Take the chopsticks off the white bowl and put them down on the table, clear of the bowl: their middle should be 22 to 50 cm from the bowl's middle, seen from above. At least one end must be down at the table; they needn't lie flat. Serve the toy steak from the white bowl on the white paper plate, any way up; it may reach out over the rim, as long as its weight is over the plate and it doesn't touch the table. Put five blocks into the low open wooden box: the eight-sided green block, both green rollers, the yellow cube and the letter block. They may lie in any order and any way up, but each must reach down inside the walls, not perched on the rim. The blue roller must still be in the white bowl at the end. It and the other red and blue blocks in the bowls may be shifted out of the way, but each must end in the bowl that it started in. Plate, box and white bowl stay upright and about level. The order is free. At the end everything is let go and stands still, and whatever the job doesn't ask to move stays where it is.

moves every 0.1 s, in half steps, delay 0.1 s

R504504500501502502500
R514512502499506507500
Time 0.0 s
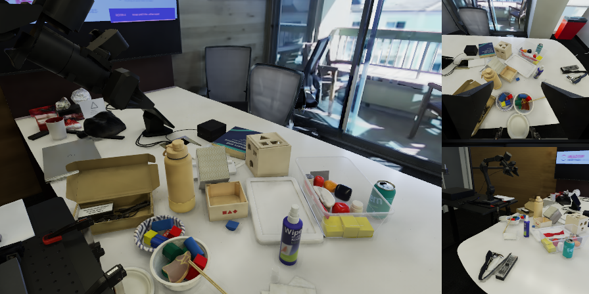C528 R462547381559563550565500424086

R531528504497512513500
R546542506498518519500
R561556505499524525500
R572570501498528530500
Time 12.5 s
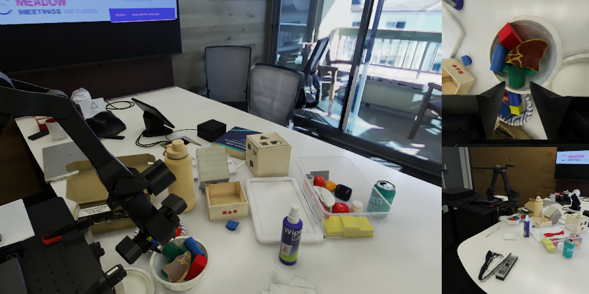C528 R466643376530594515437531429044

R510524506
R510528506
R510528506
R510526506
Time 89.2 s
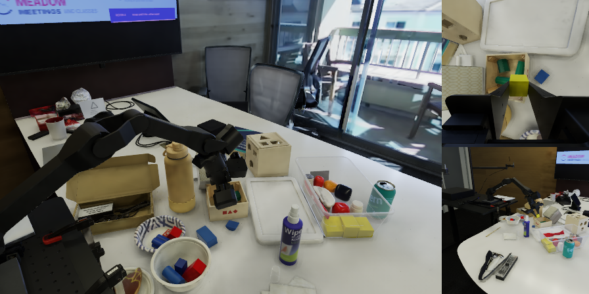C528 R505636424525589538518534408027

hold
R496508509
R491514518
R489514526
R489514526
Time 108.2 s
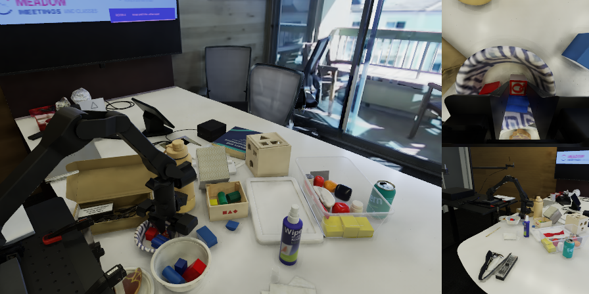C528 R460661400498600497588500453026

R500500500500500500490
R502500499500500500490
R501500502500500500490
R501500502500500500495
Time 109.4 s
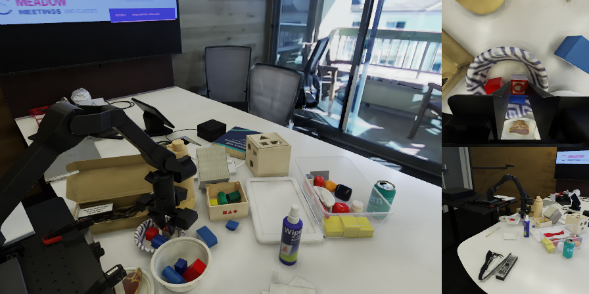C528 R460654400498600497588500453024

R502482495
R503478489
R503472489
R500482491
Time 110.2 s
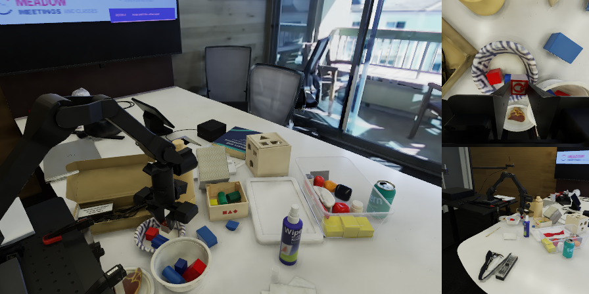C528 R461646396498600498588501453024

R502488490
R500496496
hold
hold
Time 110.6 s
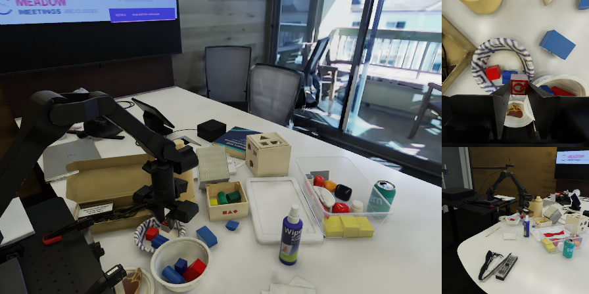C528 R462644394498600498588501453024

R513500511505498497500
R546498541516492492500
R590490578532484483500
R627480601544476475500
R645468607548470466500
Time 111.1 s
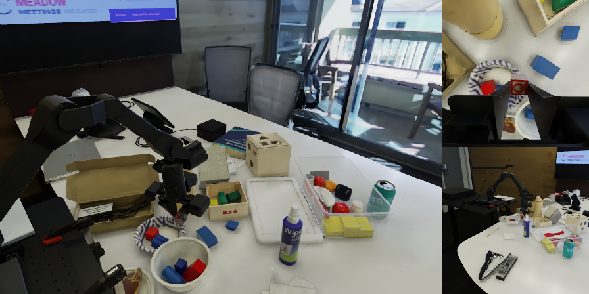C528 R481643410510597521593498465024

R649456601545468461500
R635450583540472459500
R607452559529476465500
R568468535517486476500
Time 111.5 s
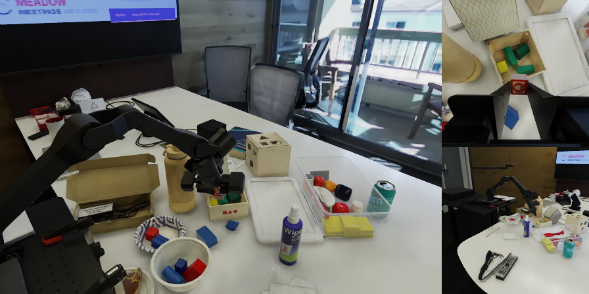C528 R504635424525585546596483479024

R526488516508494489500
R505500504
hold
hold
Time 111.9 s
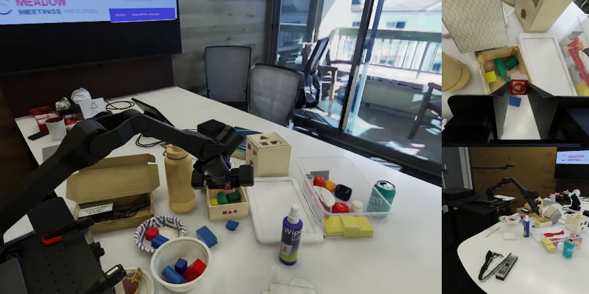C528 R507634426528582550596480481024

hold
R499510507
R499520516498498501500
R501522520
R501522520
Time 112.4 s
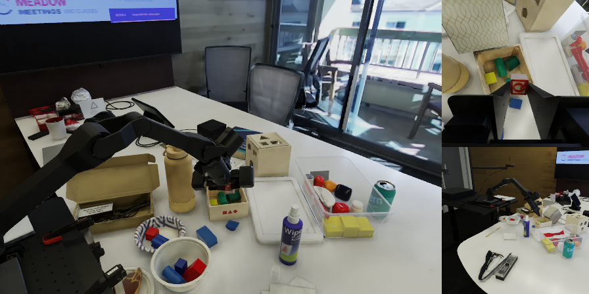C528 R507637429527583549596480482024

R502514512
R501514511500498500500
R500520513
R499526516
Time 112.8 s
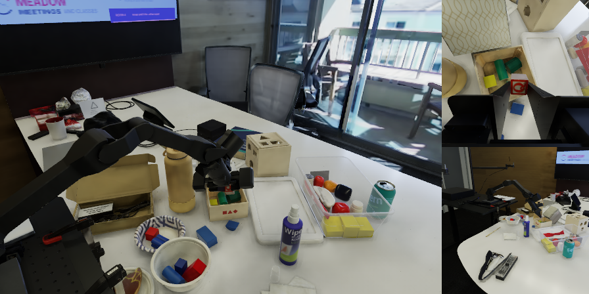C528 R508640431526583549596480482024

R498522514500498500500
R500522513
R504524512499496498500
R501528511
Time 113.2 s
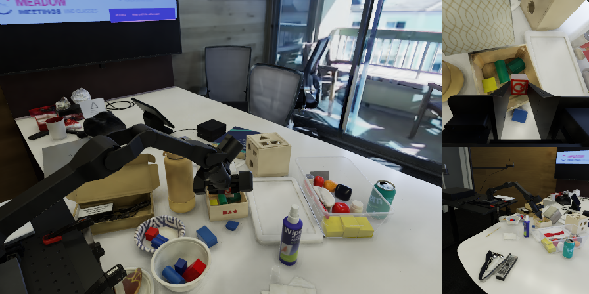C528 R507645434526583550597480483024

R500518509
R500520504
R500524504500498500500
R500530504
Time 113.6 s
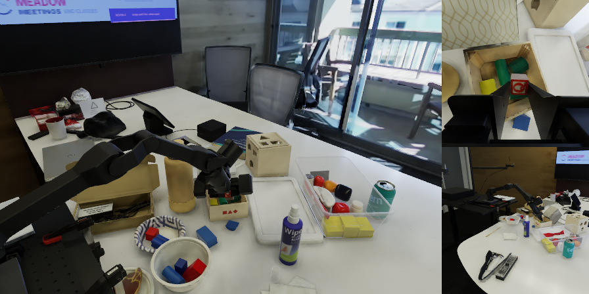C528 R507651435525583550597480485024

R499518503
R501508502
R500508500
R498506501500498500514
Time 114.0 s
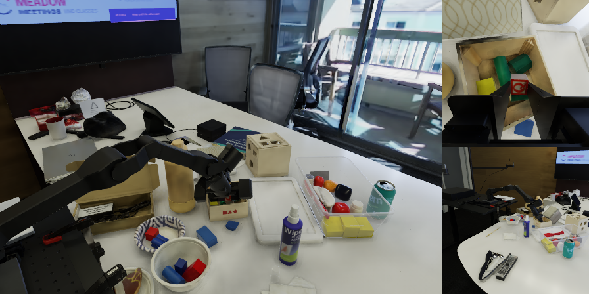C528 R507653435525583550597479485024

R498504501500498500512
R500500500500498500507
hold
hold
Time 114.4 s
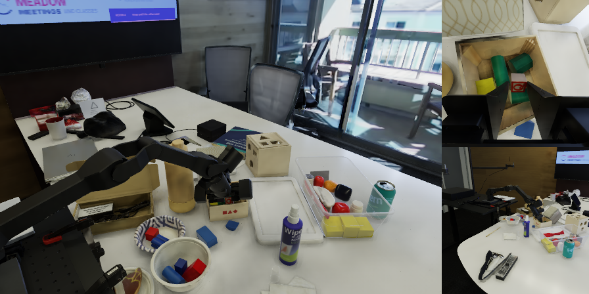C528 R507653435525583550597480486035

hold
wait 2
R499490498
R497482495
R497474495500500500512
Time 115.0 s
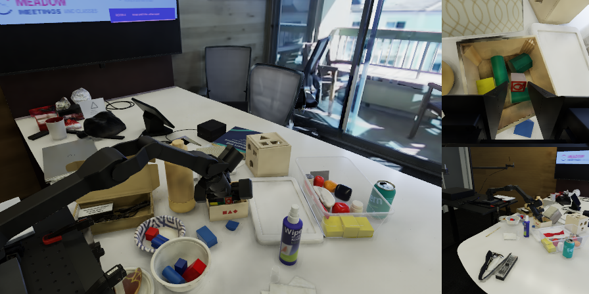C528 R507652435524583550597480487035

R496472497500500500512
R498472496500500500505
R499482498
R498482496500500500512
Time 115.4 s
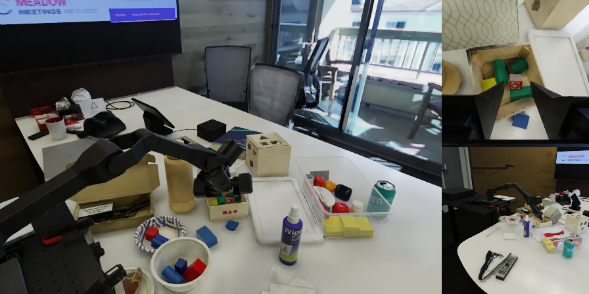C528 R507646435525583550597479487050

R495476496500500500512
R496472493501500502505
R497482495
R495484491498500501511
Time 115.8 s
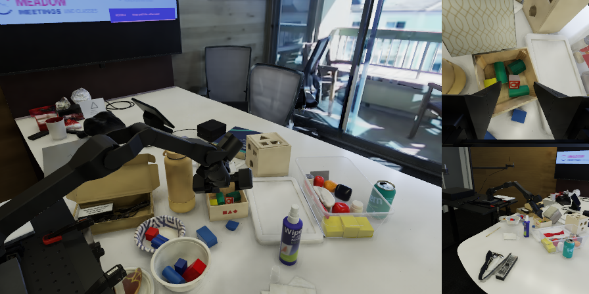C528 R506641433524583551597480486061

R495478491498500501511
R494474489500500500505
R496480493
R497494495
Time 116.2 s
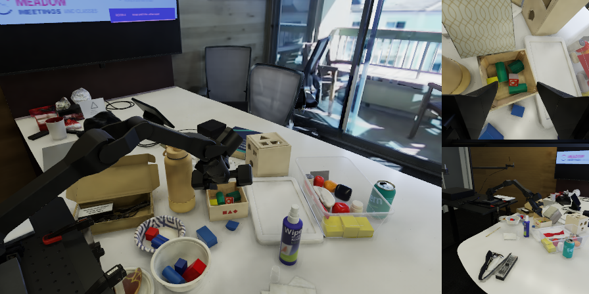C528 R506637432525583550597479486070

hold
hold
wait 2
R496502497497504504500
R493512481493514513500
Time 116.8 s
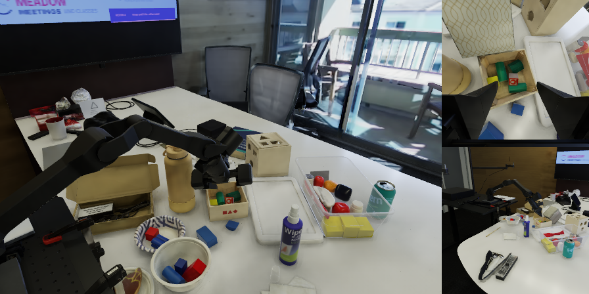C528 R506637432524583550597480486070

R485526463490526523500
R476536445483538532500
R469540431476548537500
R462538423473554539500
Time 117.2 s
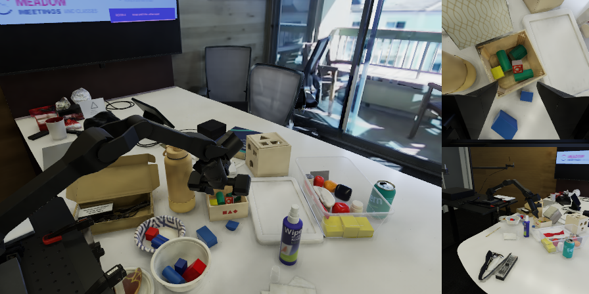C528 R501643422517592534593496464070

R460534417472558537500
R455528417470556533500
R457520421469552527500
R463510433473546521500
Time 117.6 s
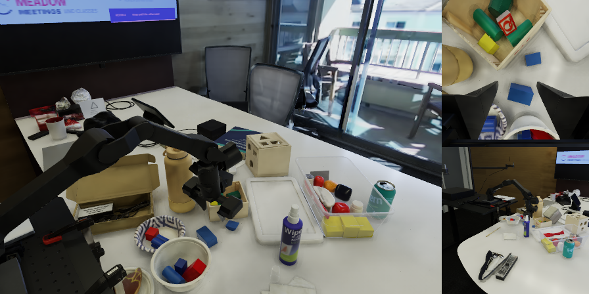C528 R492648404503600507570503429070

R472504449479534515500
R482502469487520509500
R493500486493508504500
hold
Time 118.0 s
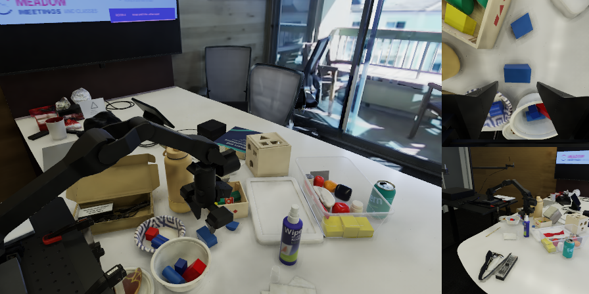C528 R489648398498600498560500420070

hold
hold
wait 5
R504508503
R508510507502496499500
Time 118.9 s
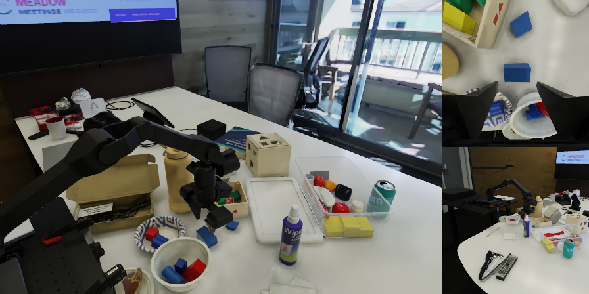C528 R489648399498600498560500420070

R506520503
R503526501
R500532500
R499532498
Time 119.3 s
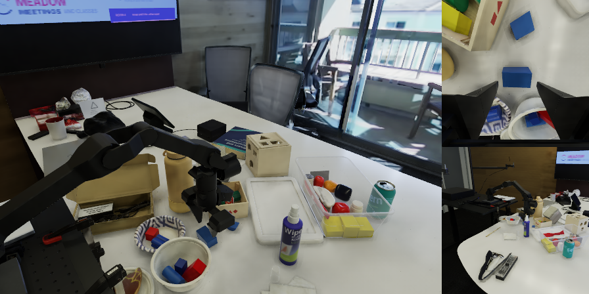C528 R490653399498600498562500421070

R499530498
R499530498
R498522501
R500516500
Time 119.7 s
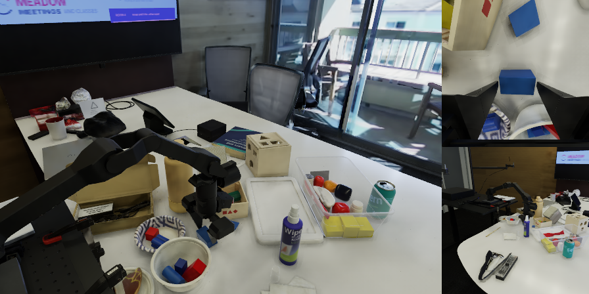C528 R489659399498600498562500421070

R500512500
R500508500500500500495
R499504498498500501495
R499500498498500501490
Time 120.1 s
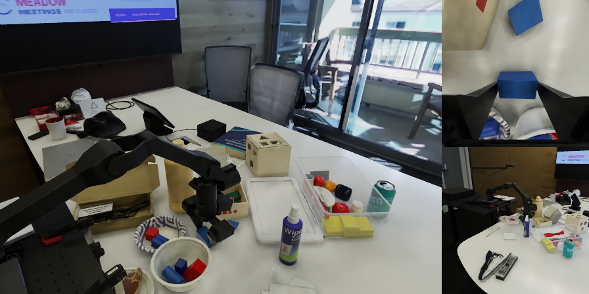C528 R489660399498600498562500421063

R498500501501500502490
R498500501500500500490
R500500500500500500490
R499500498500500500490
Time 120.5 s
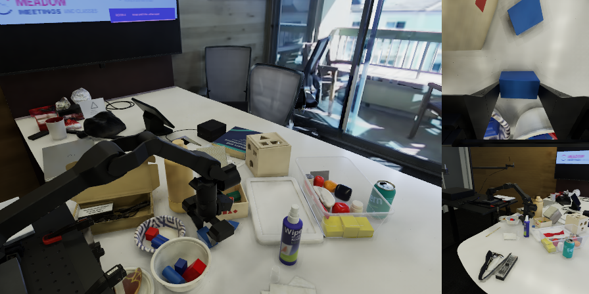C528 R489660399498600498562500421059

R500500500500502500495
R500500500500500500495
R500488500500500500495
R500476500500500500505
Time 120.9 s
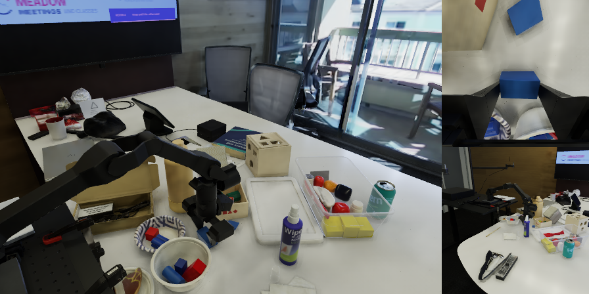C528 R489660399498600498561500421059

R501480502
R501480502
R502474499
R500468500
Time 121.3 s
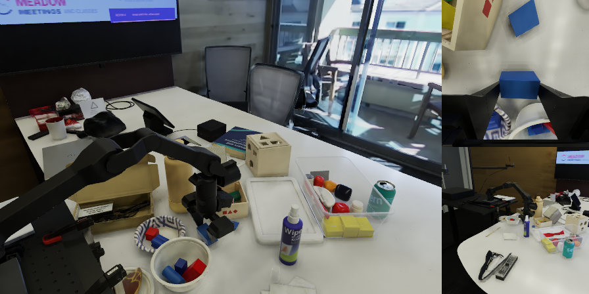C528 R489655399498600497561500421059

R500470500
R500470500
R503468501
R501478502
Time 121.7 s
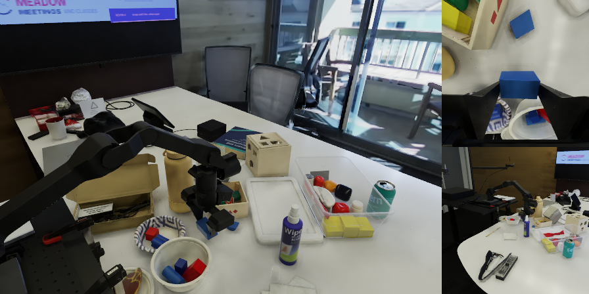C528 R489650399497600497561500421059

R501490502
hold
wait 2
R498498501
R492498506500498496500
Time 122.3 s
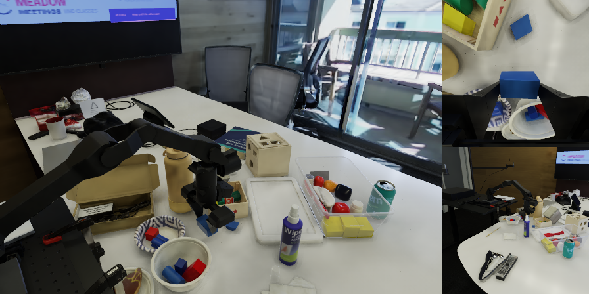C528 R489648399498600497561500421059

R480498513498494492500
R467498519499490489500
R458498519498490488500
R453496518498490483500
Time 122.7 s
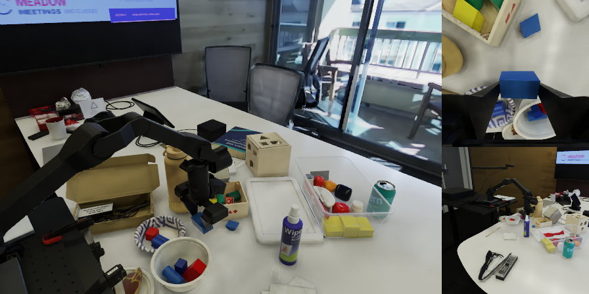C528 R483647402506600497566494425059

R446496517497488481500
R438496512499486480500
R437492505500488482500
R438494498500490482500
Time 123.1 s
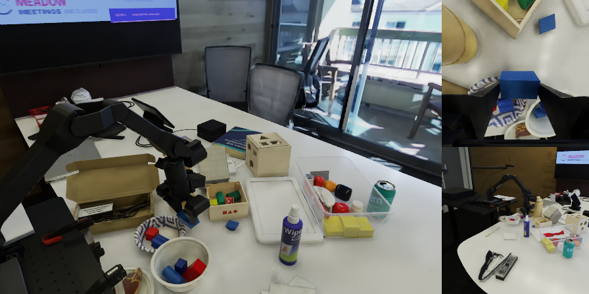C528 R472646404518598497571485431059

R442492496502490481500
R444494491502490486500
R454494490503492487500
R466496491502494490500
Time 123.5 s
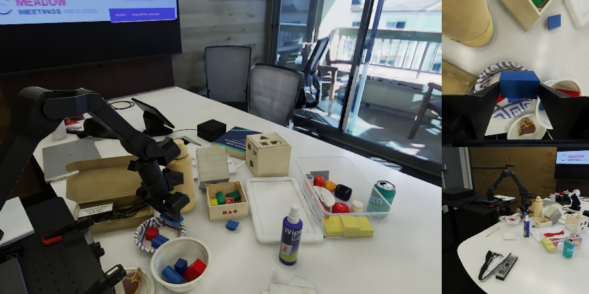C528 R461644403529596500574478436059

R480498492501496493500
R495498498
hold
hold
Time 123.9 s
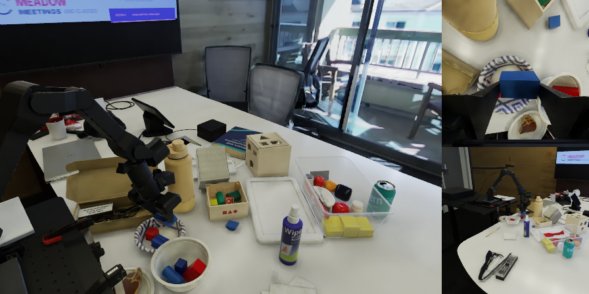C528 R459644402531595501574476437059

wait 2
R499510503512498505500
R498522505521492510500
R497526504521492510500
R498524505520492508500
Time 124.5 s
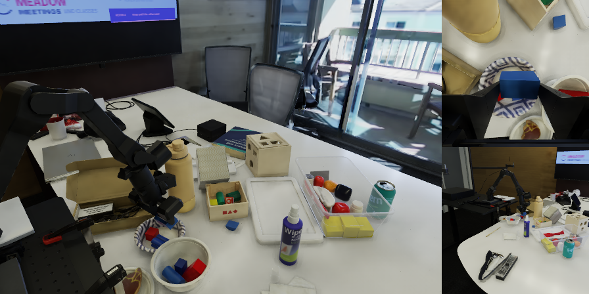C528 R459647403527596512577486438059

R497526506520492508500
R497526506522492509500
R496516502512494505500
R496514502512494505500
